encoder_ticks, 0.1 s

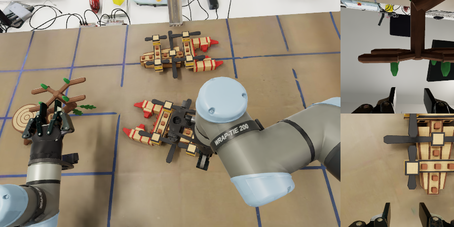R joints 113 -95 118 -114 -90 -47, 337 -79 179, 0 0 -100, 94 -34 0, 42. L joints -62 -67 -148 -142 -69 -6, 465 356 253, 99 12 3, -11 99 -10, 41. Camera 181 -18 786, 41 5 -91, -2 -100 -7
3337,972,3393,749,1026,1512,42,1339,1283,361,428,1268,1979,41

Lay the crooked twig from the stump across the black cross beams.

3337,972,3393,749,1026,1512,42,1341,1191,309,552,1253,1971,42
